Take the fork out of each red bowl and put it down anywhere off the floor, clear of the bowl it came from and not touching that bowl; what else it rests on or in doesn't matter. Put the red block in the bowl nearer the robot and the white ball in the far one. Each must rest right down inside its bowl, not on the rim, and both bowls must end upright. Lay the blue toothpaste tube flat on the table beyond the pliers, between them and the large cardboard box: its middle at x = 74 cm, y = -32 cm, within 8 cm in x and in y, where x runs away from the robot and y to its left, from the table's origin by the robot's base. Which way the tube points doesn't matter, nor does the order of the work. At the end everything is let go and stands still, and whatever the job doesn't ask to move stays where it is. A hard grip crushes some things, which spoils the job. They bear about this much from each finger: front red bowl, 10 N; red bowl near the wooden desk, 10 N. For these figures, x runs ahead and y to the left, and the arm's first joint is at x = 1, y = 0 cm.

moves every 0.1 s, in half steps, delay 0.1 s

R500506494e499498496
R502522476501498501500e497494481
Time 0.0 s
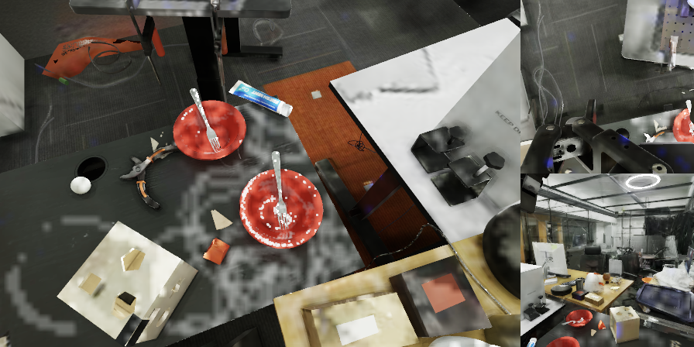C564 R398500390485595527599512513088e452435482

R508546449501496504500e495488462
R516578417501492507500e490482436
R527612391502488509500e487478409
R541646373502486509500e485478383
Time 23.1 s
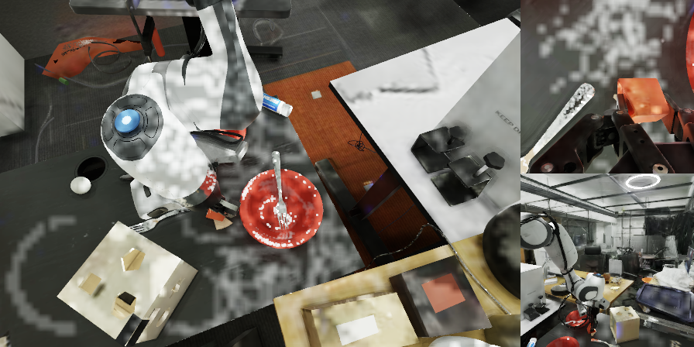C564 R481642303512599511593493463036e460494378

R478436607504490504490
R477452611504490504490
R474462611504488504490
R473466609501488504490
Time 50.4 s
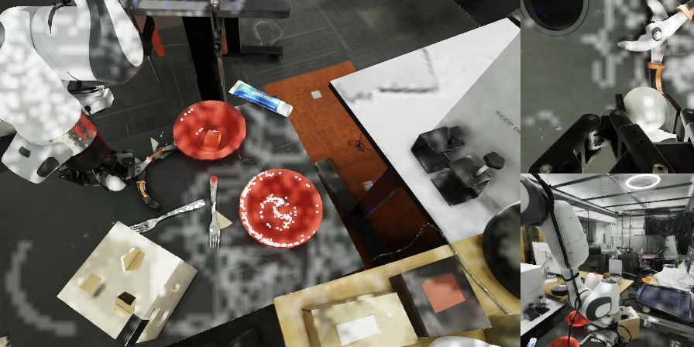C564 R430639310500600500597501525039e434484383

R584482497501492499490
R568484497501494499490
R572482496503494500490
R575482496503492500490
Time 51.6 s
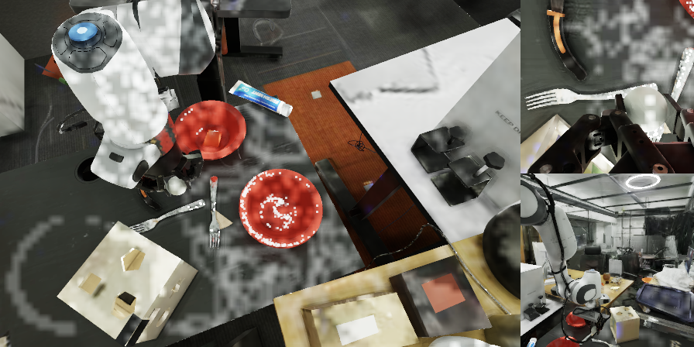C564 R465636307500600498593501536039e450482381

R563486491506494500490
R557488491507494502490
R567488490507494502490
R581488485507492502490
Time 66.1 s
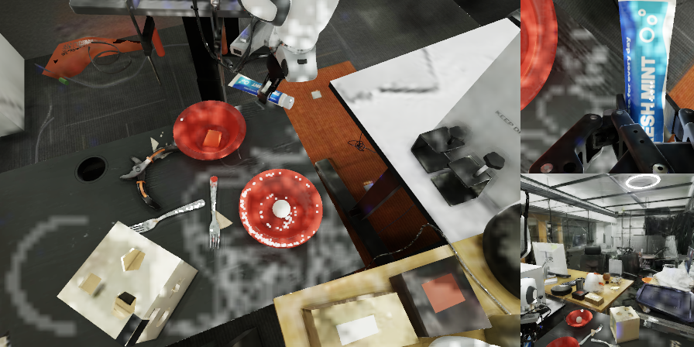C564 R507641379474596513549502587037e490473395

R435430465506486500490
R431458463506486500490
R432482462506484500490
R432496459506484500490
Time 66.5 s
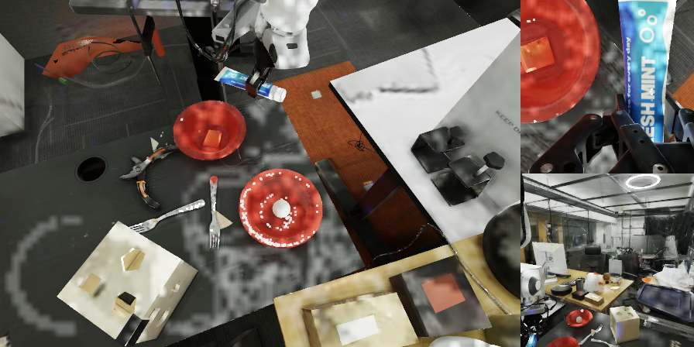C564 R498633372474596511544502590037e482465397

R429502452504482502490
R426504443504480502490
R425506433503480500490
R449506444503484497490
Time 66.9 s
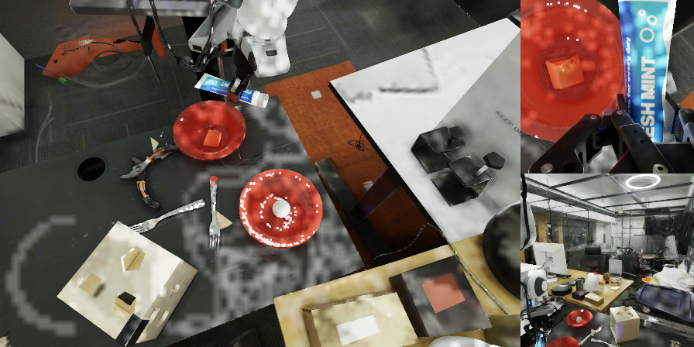C564 R486633366472595510537501593037e477465395

R449508441503484497490
R446512438503482497490
R438514429500480497490
R449516441500484497490
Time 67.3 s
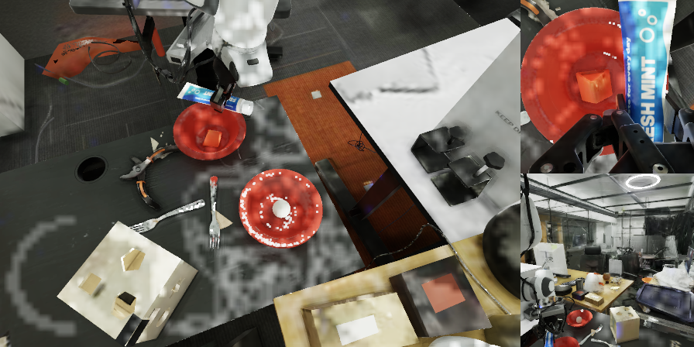C564 R478632359472595508531501595037e472465394

R452520444502484496490
R456524446503484497490
R452526441503482497490
R446526435503482497490
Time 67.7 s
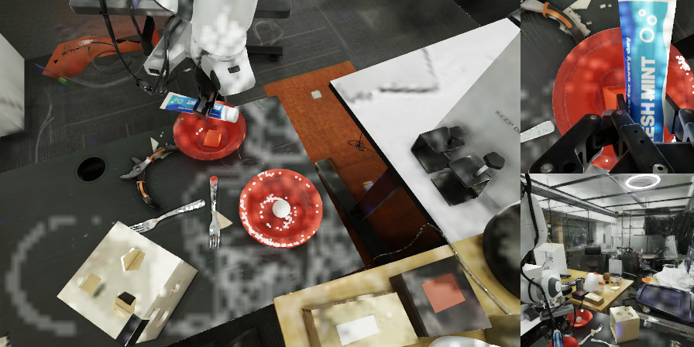C564 R470631352471596507525501597037e468465392

R437528431503482497490
R432528426502480496490
R427530423502480496490
R446528438500484497490
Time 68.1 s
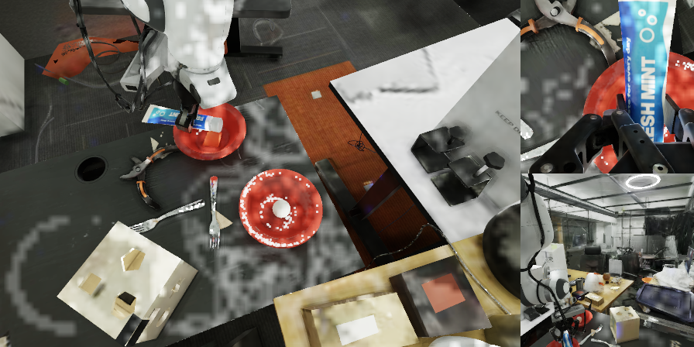C564 R460632344471596505518501598037e463467390

R452528441501484499490
R456528443501484499490
R448528434501482499490
R434530428501480499490
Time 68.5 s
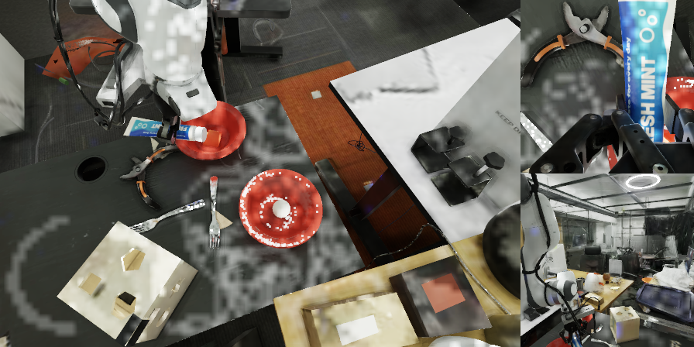C564 R453633337471596503512501599037e458470388

R423530422501478499490
R439530436503482497490
R439530436503484497490
R442532434503482497490
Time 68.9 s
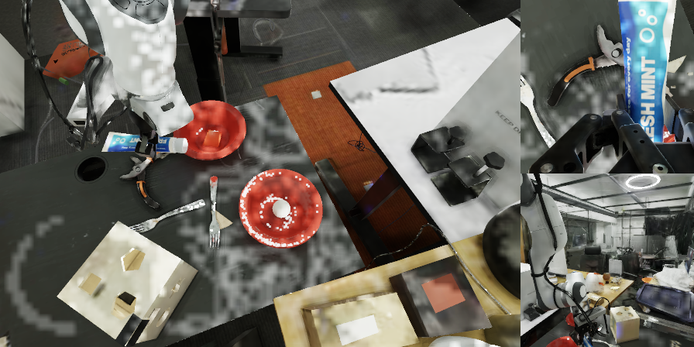C564 R442633329471596500505501600037e453472386

R438532426503480497490
R453530440503484497490
R453530443503486497490
R453530446504486499490
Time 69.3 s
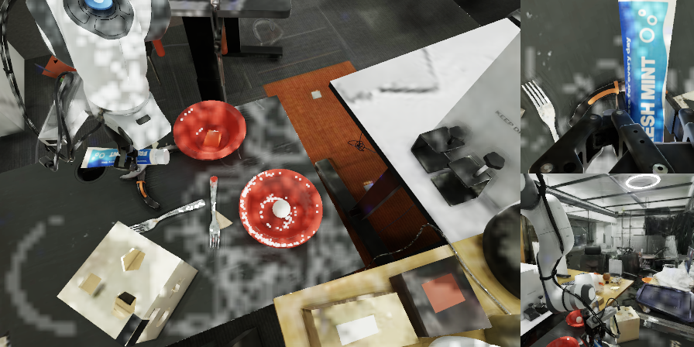C564 R433634321471596498498502600037e448476384

R450530443503484500490
R445530440503484500490
R436530433504484499490
R430530429504482499490
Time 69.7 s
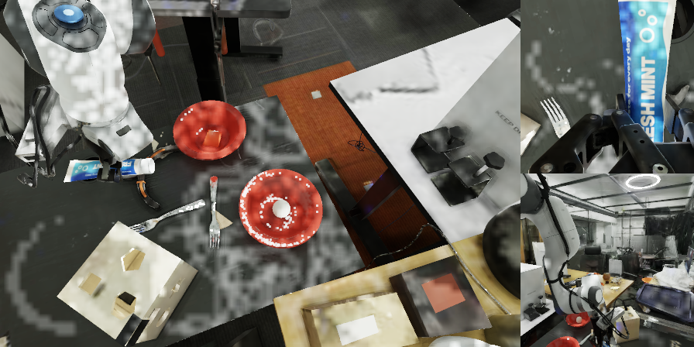C564 R424634313471596495490502599037e442480383

R425532425506482500490
R443530441504486499490
R445532440504486499490
R443534438504486499490
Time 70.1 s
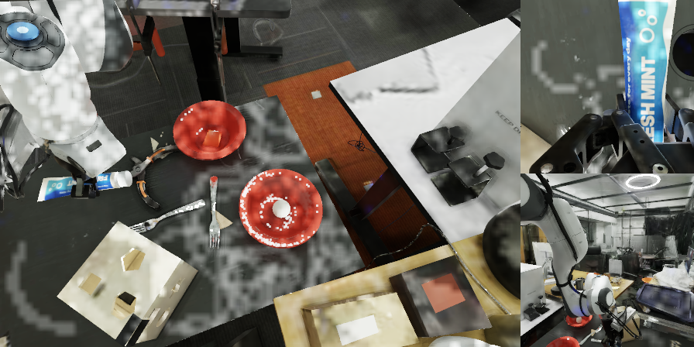C564 R415635306471595492483503599037e437484382

R434532431506484500490
R446532444504488499490
R443534441506488497490
R442534439506488497490
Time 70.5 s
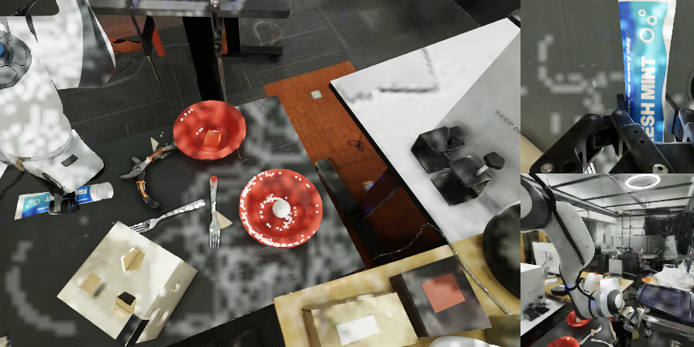C564 R407635298470595490476502597037e432489382

R434534431506486497490
R447532442504490496490
R449536447504490496490
R450538448504490496490
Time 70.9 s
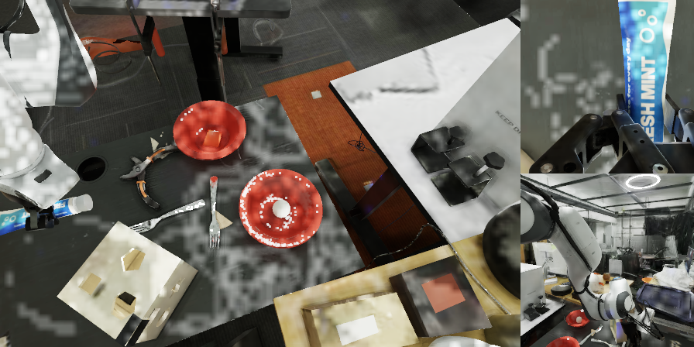C564 R398636291469594489470502595037e428496382

R447542445504490496490
R443546444504490496490
R443556447504490496490
R444566448503492494490
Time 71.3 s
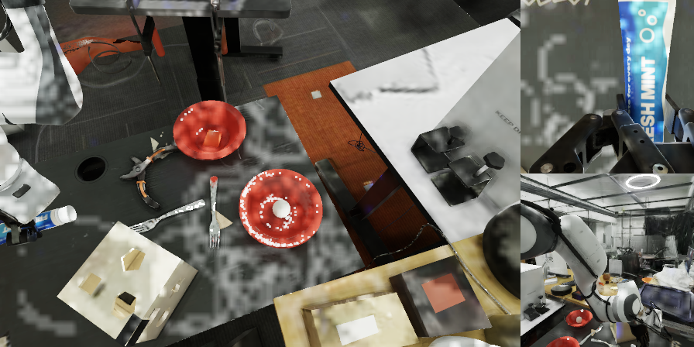C564 R390638284469594488464500593037e425504381

R454576458503494494490
R462584467503498494490
R474578478503500494490
R482570484502502493490
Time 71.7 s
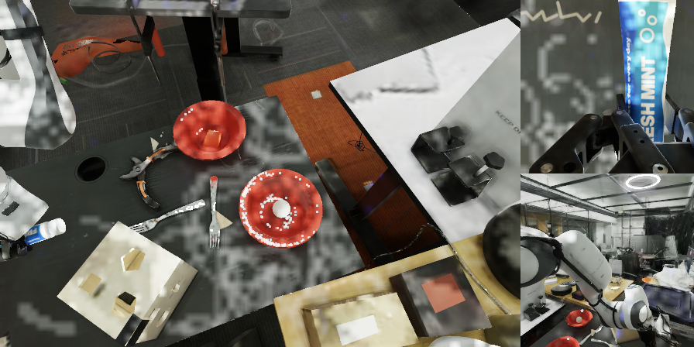C564 R384645280468594487461500592037e423515381

R486558488502502493490
R486552491502502493490
R487540495503502492490
R490534498503502492490
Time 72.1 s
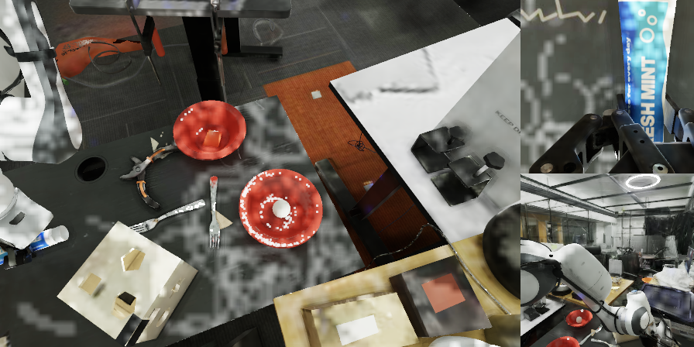C564 R383649278469594486461500592037e424523382

R493528501503502492490
R494524503505502493490
R497524506505502493530
R498524507505502493530
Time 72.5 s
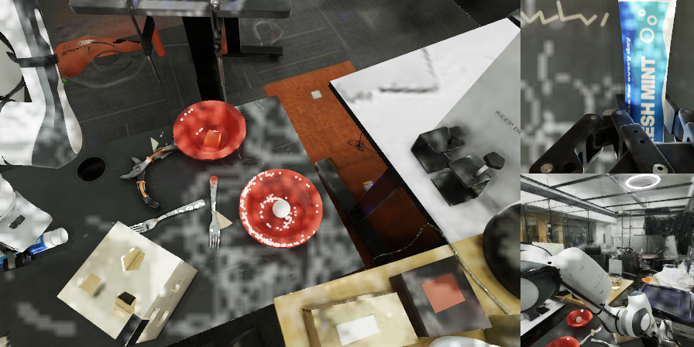C564 R383651278469594487461500592037e424526382

R497520503502502493530
R492510497499502496522
R490498492499500499513
R492492491
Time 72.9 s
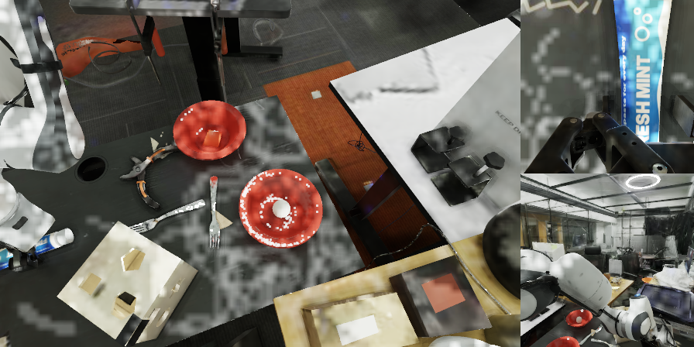C564 R382654279472595489462500592067e423530383

R499492493
R503494497
R504498499
R504500502
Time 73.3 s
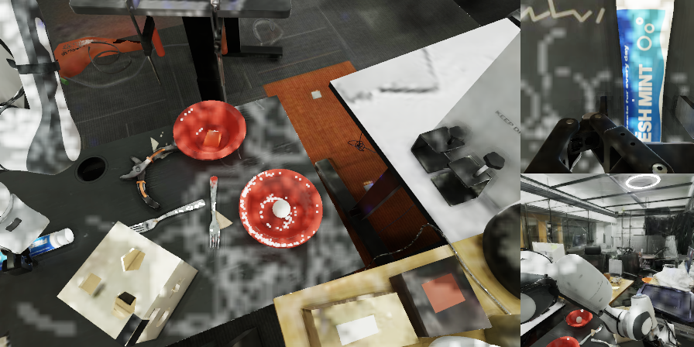C564 R382653278472595488462500592067e423530383

hold
hold
hold
R505480506
R511460509
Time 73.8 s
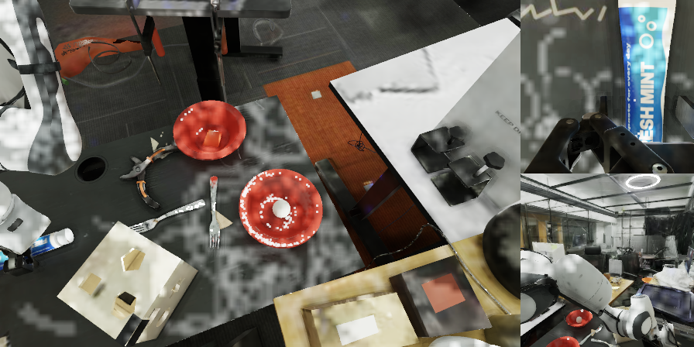C564 R383653277472595488461500592067e423528383

R519428512
R526398517
R532378523
R533368530
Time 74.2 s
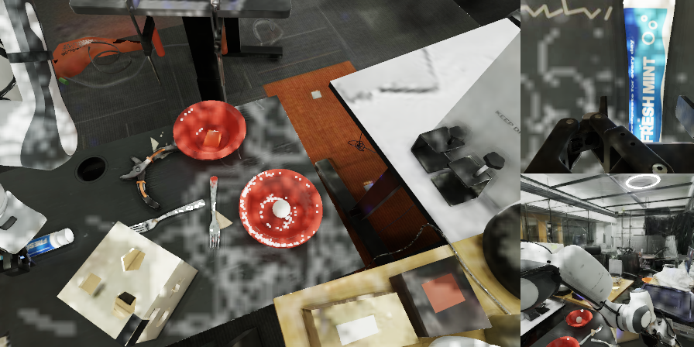C564 R386644276473595488461500592067e423520382

R524400535
R514436536
R506470536
R501488531
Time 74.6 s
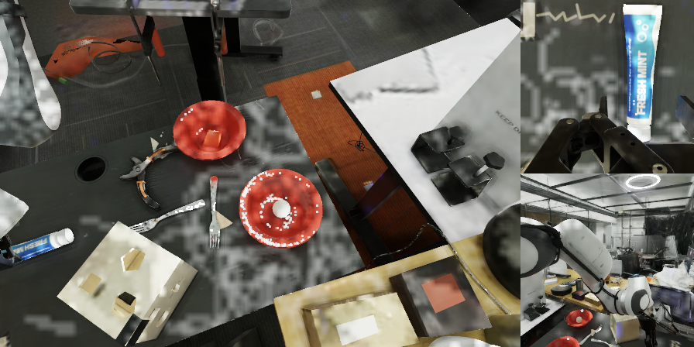C564 R389633278473596490461499592067e423506381

R498494524
R495492515494502503500
R497492514
R501496516
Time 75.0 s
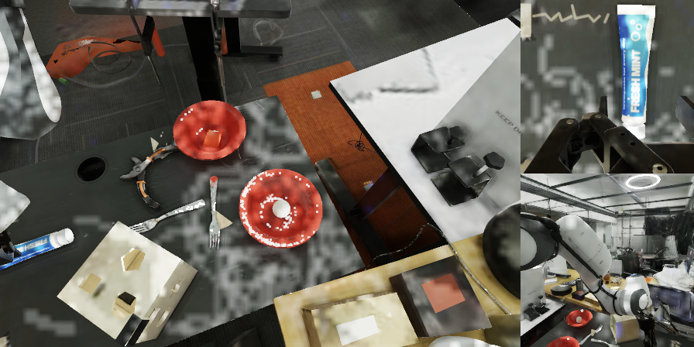C564 R388631279471595488462500592067e423504382

R505504514
R507506510
R504508504
R503506500
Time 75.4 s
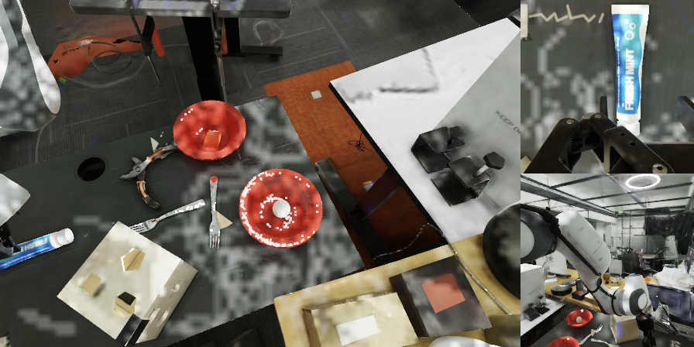C564 R389631281472595488462500592067e423501382

R500502497
R499502496
R499500496
R499500496
R499500496
R499500496
R499500496
R499500496
R499500496
R499502496
R499502496
hold
R499504499
R500504500
R500504500
R500504500
R500504500
R500504500
hold
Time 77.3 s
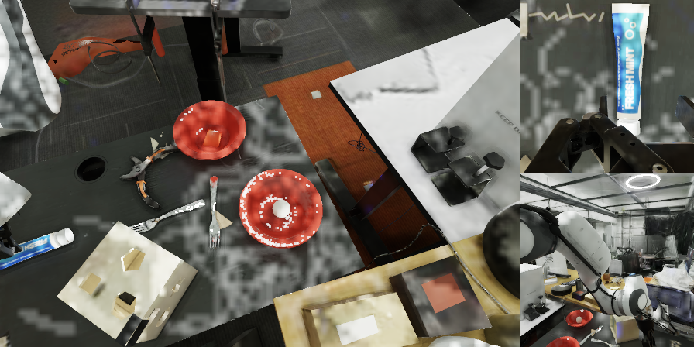C564 R389631281472595488462500592067e423502382

hold
hold
hold
hold
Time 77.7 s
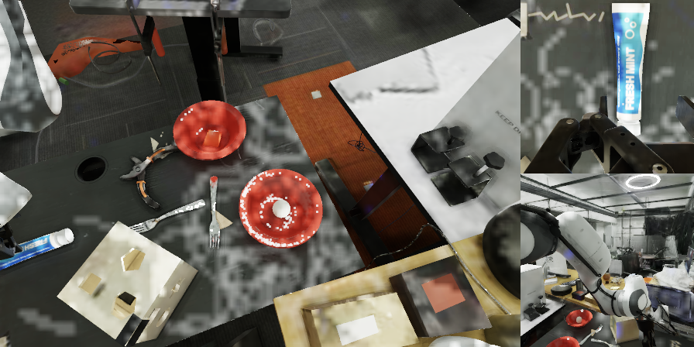C564 R389632281472595488462501592067e423502382

hold
hold
hold
hold
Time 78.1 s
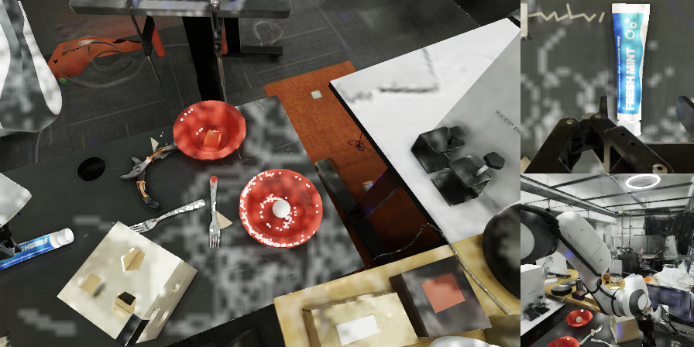C564 R389632280472595488462501592067e423502382

done
